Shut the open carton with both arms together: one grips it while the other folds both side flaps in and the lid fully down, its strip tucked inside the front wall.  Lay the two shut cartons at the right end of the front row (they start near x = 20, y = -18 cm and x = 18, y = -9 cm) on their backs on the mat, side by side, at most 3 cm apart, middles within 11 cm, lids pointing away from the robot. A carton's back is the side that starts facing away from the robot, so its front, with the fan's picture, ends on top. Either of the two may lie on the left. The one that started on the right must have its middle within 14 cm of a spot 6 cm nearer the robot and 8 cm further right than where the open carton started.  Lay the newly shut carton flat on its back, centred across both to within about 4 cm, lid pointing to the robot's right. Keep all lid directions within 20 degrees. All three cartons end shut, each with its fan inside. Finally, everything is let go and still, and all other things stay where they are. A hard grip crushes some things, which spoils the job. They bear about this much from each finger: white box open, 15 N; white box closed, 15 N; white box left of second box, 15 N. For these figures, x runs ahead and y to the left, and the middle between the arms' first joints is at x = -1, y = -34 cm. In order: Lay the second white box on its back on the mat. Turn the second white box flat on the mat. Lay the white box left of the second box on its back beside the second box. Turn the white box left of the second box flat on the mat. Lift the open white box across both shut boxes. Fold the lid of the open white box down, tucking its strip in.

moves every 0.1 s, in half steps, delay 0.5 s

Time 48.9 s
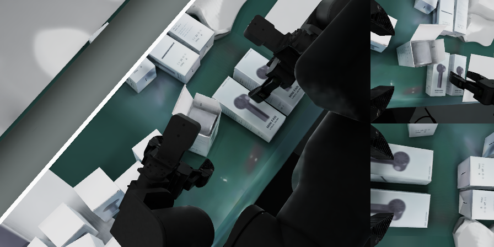C572 R547788366467593516551503586086e630691401 L504753314529582549586500449080e503704204

R466502437513496523500
R468500449510496517500
R470502448510496517500
R465500451512496521500
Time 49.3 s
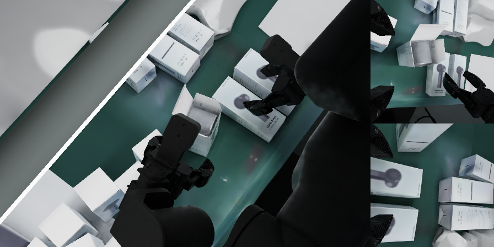C572 R542785359448582524546504589089e633696396 L504753314529582549586500449080e503704204

R469502451510496517500
R485504474507498508500
R486502480504498507505
R484500479506498510505
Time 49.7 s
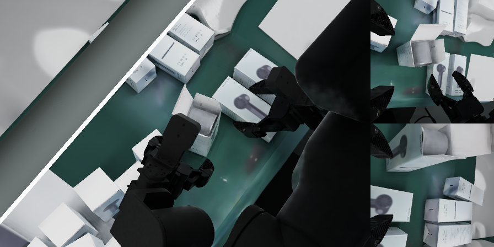C572 R534784348434570529542503591089e631706388 L504753314529582549586500449080e503704204

R484502477506498510500
R489502481506500506500
R490502487505500504500
R490500487503500505500
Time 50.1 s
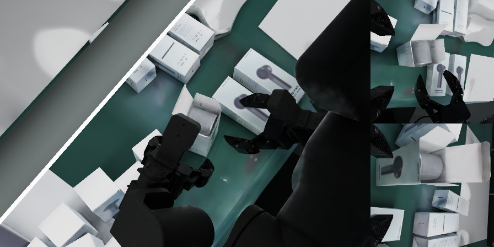C572 R528783340426560531540501592090e627713380 L504753314529582549586500449080e503704204

R494502490
R494502490502500503500
R493500492503498505500
R493502492
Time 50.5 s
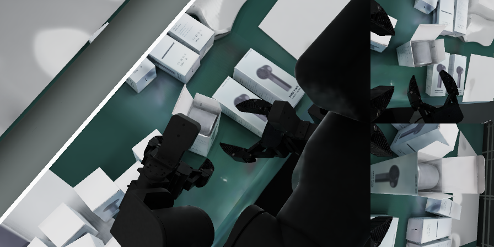C572 R525783337422554532539501592094e626716377 L504753314529582549586500449080e503704204

R497502495e505504488
Re506504490
hold
hold
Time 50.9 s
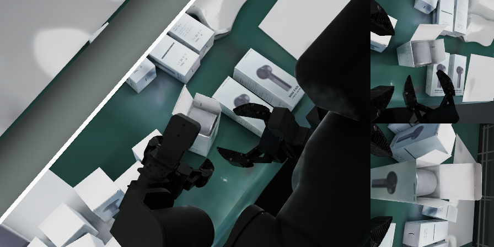C572 R523783334420551533538501592094e625717375 L504753314529582549586500449080e503704204

hold
R489506504 L498504504500500500495
R481510507 L496508509500500500495
R475512510 L495512512500500500492
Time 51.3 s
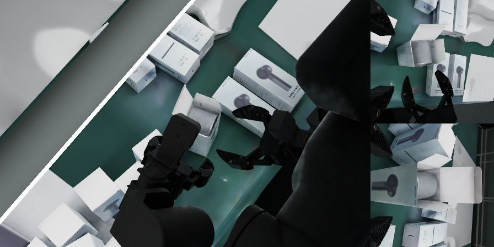C572 R523783333420551532538501593094e625718373 L504753314529582549586500449080e503704204

R476514511 L495514512500500500492
R476514511 L494514513500500500492
R476514511 L494514513500500500492
R476512511 L495512512500500500492
R476512511 L495512512500500500492
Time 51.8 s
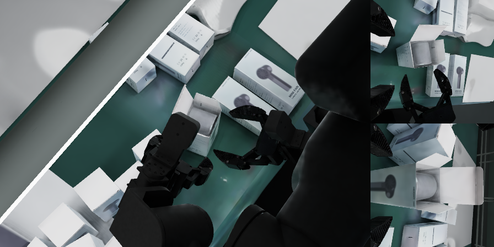C572 R521784334420551532538501593094e624719373 L504754315529582549586500449077e503705205

R478512510 L495512512500500500492
R480510509 L494510510500500500492
R483508507 L496508509500500500492
R486506508501500502495 L497508506500500500492
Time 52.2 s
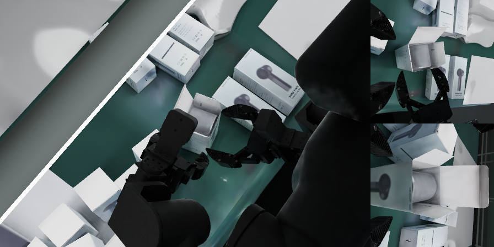C572 R517787335420551532538500593094e621720372 L503756317529582549586500449067e502706207

R488504507501500502495 L499506505500500500492
R490504506501500502495 L499506505500498500492
R489504504500500500493 L497506506500498500492
R490506506500500500495 L498508504500500500492
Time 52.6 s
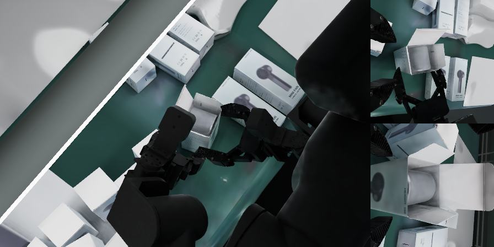C572 R513789337420551532538500593094e619721371 L502758319529582549586500449056e501708210

R491502505500500500492 L497504502500500500492
R498502504500502500492 L498502501500500500492
R498500501500502500492 L498502501500500500492
R498500501500500500492 L500502500500500500492
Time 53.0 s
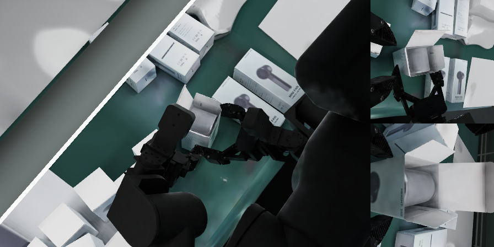C572 R511790337420550532537500593089e618721371 L502759320529582549586500449048e501708210

R499500503500500500492 L500502500500500500492
R501502502500500500492 L500502500500500500492
R501502502502500499492 L500502500500500500492
R501500502500500500492 L500500500500500500492
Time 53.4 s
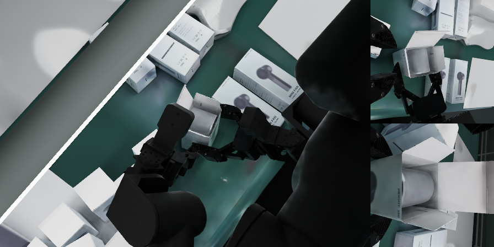C572 R510791338420550532537500593079e617721371 L502760321529582549586500449037e501708211

R501500502500500500492 L500500500500500500492
R501500502500500500495 L500500500500500500492
R501500502500500500495 L500500500500500500492
R501500502500500500506 L500500500500500500492
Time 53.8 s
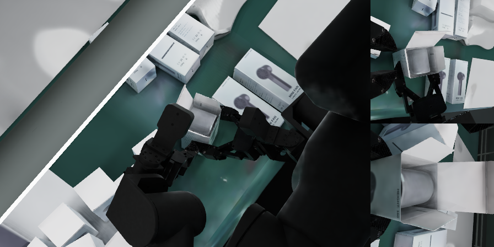C572 R510791338420550532538500593071e617722371 L502760321529582549586500449028e501708211

L500500500500500500492
L500500500500500500493
L500500500500500500494
L500500500500500500495
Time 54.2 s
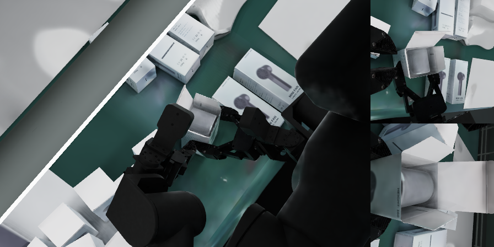C572 R510791338420550532537500593071e617722371 L502760321529582549586500449019e501708211

L500500500500500500495
L500500500500500500495
hold
hold
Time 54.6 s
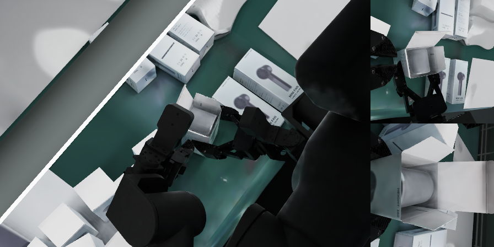C572 R510791338420550532537500593071e617721371 L502760321529582549586500449010e501708211

hold
hold
R500500500500516500500
R500500500500534500500
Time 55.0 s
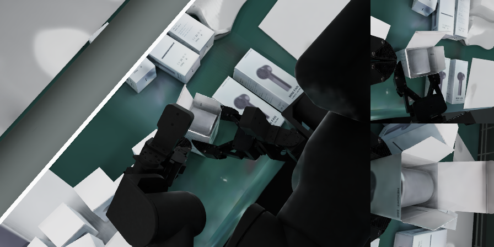C572 R510791338420550532537500593071e617722370 L502760321529582549586500449000e501708211

R498500492500524500500
R498500492500506500500
hold
hold
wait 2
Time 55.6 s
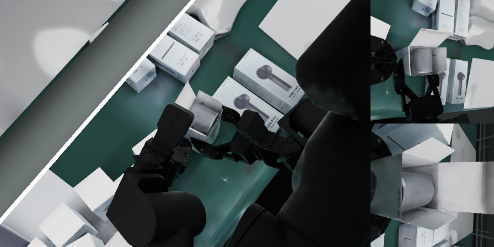C572 R510791338425550544550500586071e615724365 L502760321529582549586500449000e501708211

hold
hold
hold
hold
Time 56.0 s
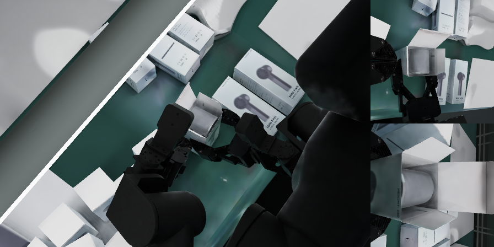C572 R510791338425550544550500586071e615724364 L502760321529582549586500449000e501708211

hold
hold
hold
hold
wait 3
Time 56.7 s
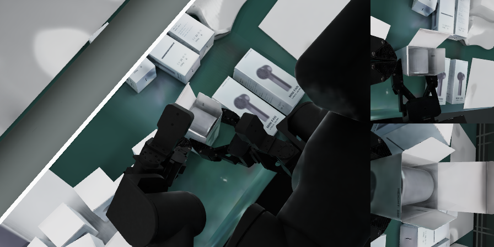C572 R510791338425550544550500586071e615724364 L502760321529582549586500449000e501709211

hold
L510514513
L519530526500502500500
L530532540
L532526551
L534518554
L531518549
L524510542
L518506531
